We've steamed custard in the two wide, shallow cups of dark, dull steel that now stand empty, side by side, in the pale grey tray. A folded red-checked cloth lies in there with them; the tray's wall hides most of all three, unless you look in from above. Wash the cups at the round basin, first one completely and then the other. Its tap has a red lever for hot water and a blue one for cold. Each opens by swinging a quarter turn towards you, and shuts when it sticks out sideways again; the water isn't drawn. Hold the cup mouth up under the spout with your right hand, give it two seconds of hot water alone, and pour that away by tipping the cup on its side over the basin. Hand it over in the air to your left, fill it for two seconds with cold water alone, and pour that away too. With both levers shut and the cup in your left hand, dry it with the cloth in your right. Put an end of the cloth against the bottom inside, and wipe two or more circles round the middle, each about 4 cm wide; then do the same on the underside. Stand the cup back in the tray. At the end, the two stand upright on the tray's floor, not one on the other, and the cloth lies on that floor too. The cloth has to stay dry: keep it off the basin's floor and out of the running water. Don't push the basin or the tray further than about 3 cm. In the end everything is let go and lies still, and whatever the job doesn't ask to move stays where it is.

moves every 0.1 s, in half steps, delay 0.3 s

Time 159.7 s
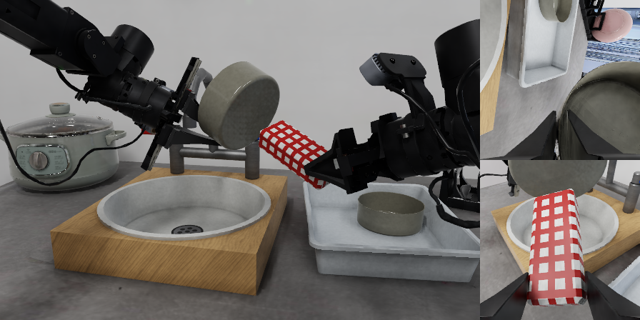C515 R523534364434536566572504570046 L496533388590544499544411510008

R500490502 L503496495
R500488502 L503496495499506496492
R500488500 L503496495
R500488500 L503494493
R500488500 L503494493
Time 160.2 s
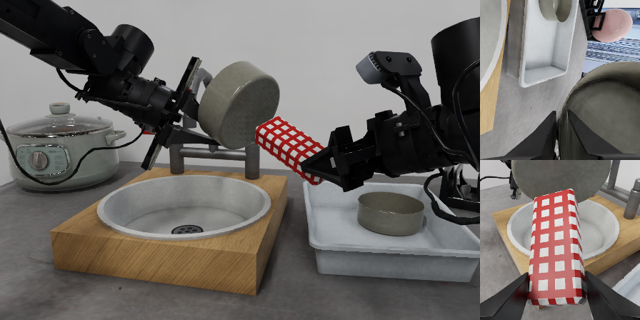C515 R522533365433535566571502570046 L496532389590544499544411510008

R500490502 L503494493
R500490502 L503494493
R498490500 L503494493
R498488500 L503494493
R498488500 L503496495
R500488500 L502498498
R500488502
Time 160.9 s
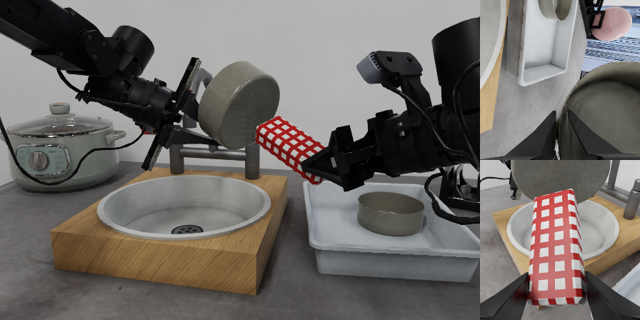C515 R522533365433535566571502571046 L496532388590543498543410510008

R500488502
R500490500
R498490500
R498490500
R498490500
R500490500
R500490500
R500492502
R500492502
R498492500
R498482511502500498490
R497472521499500494490
R499464527497500492490
R498464525496498490490
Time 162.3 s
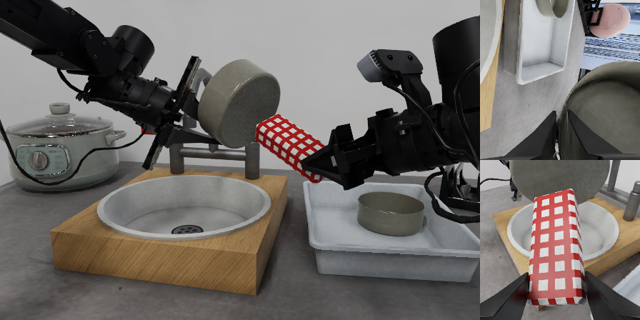C515 R522532365433534566571502571046 L496532388591542497542410509008

R494456511495500493490
R491450497495502495490
R478462488495506497490
R463470484498506502490
R460494482503506508490
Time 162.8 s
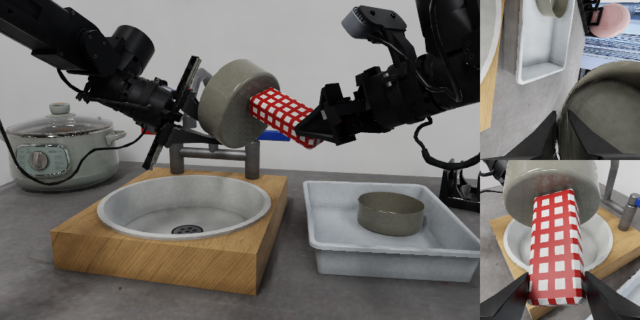C515 R521523370435540565571500571046 L496532388591542497542410509008

R463512484506506511490
R471528497511502514490 L504502497
R482534513513500514490
R497528527514496512490
R508520537516492509490 L501498496
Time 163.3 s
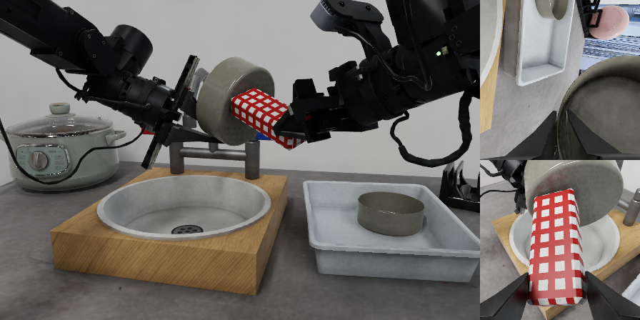C515 R514524366439542567574501567046 L496532389591542498542410509008

R521498541515490506490 L501496496
R530484542513488502490 L501496496
R530462531508488499490 L501498496
R528450524505490495490 L499498496
R519440505503494493490 L499498496
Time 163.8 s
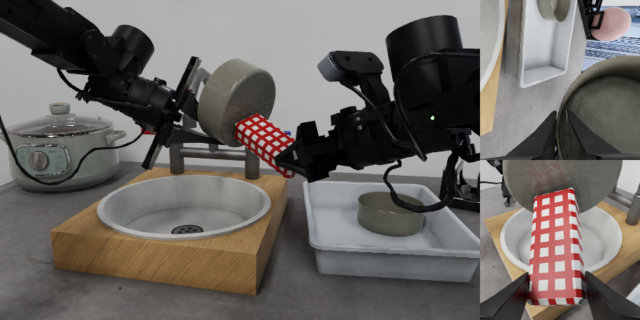C515 R517533372435536567572502569046 L496532389590543499543410509008

R511436492499496492490 L499498494
R496440474497500494490 L499500496
R484450466497504496490
R471472460496506501490
R465488461497508507490
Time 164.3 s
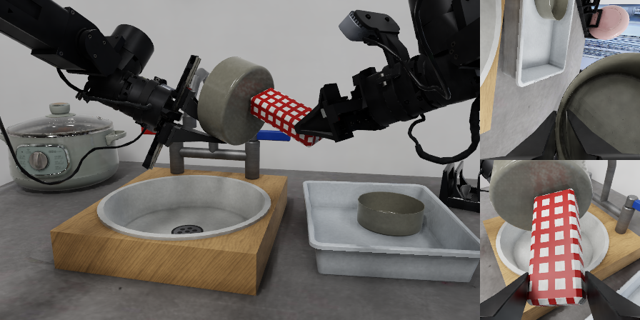C515 R522523375434541563569499572046 L496532389591542498542410508007

R462508470502508510490
R464524480506508511490
R475534498510504512490
R484536513513502514490
R499528529514498512490
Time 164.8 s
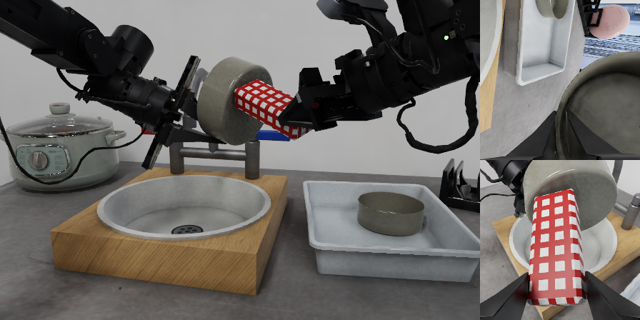C515 R515521366439543566573500568046 L496532388591542498542410509007

R510520537514494510490
R521500541513490506490
R528484542513488502490
R530464531508488497490
R528450522505488495490
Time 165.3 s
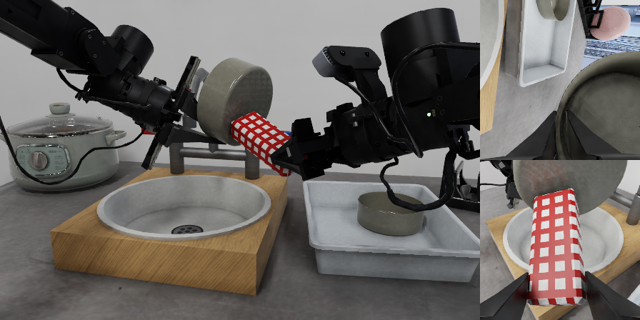C515 R515532370436536568573502568046 L496532389590543498543410509007

R519442505501492494490
R510440490497496492490
R496444474495500495490
R484452464495504497490
R471474460496508501490
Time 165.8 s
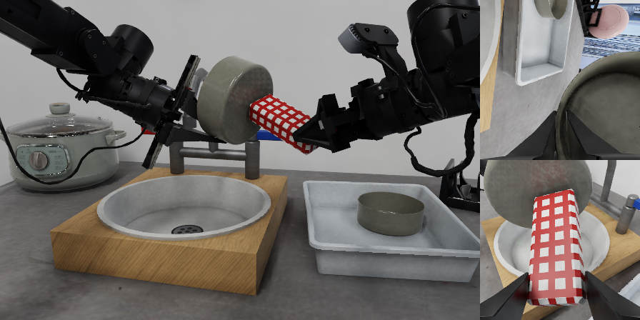C515 R522525376433539564569500572046 L496531388591542497542410509007

R465488461499510504490
R464508470502508510490
R464524480504506511490
R475534498508504513490
R484536513513502514490
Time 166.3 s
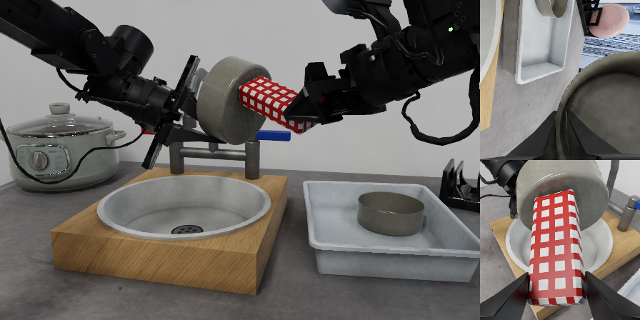C515 R517520368438543566573500568046 L496532388591542497542410509007

R499528529514496512490
R510520537516492509490
R521500541515490506490 L502498498
R527486540512488500490 L501498496
R530464531508488497490
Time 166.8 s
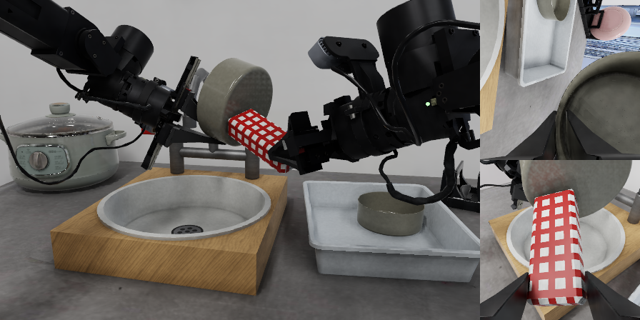C515 R514531369437537568574503567046 L496532389590543498543410509007

R528452522505490495490
R519442505501494494490
R510440490497496492490
R496444474495500495490
R484450466495504497490
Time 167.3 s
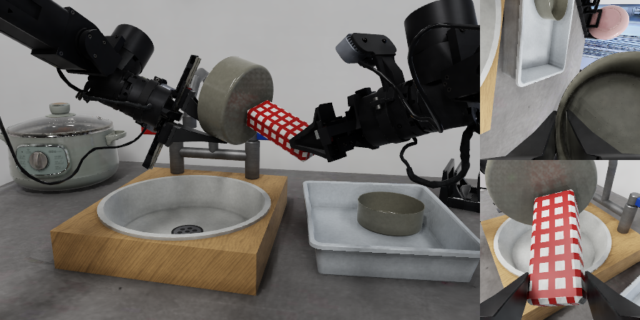C515 R521528376433537564569500572046 L496532389591542498542410508007

R481480461498506500490
R483504458501506504490
R493536473503504508490 L499500504
R506556489505504507490 L499500506
R518540497505502507490 L497498507
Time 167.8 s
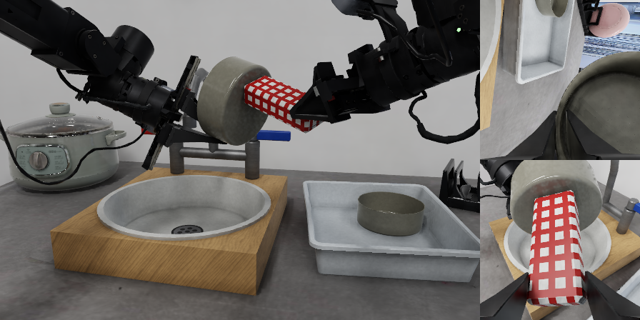C515 R519519369436542564571499571046 L496532387591542496542410509007

R524512498507500505490 L497500507
R514494500509498505490 L497500507
R502494500504498501490 L499500506
R498494500 L499498506
R500494500 L497498507
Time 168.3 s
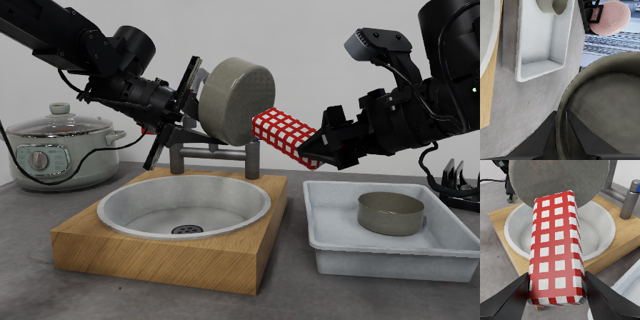C515 R522529366436540566572501569046 L496532387591542496542410509007

R500496500 L497500507
R500496500 L499500506
R500494500 L499498506
R500494500 L497498507
R500496500 L497498507
R500496500 L499500506
R500496500 L499500506
R500496500 L499498506
R500496500 L499498506
R500496500 L499498506
R500496500 L499498506
R500496500 L499498506
R500496500 L499498506
L499498506
L499498504
L499498504
hold
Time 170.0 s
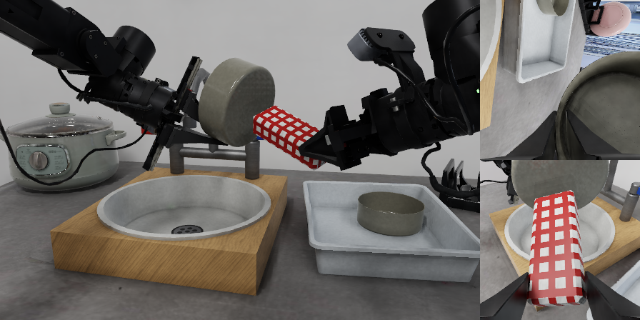C515 R522528366436539566572501570046 L496532387590543497543410509007

hold
R508508488498498500490
R514516475496496499490
R492548453481484495490 L509502505509500507494
R467574437466474490490 L517508505518502513494
R439596431455466487490 L530516507526504522494
R426602436451466486490 L534522508531504527494
R433614455458470489490 L539526512534506531494
R449622472466476492490 L539526514534506531494
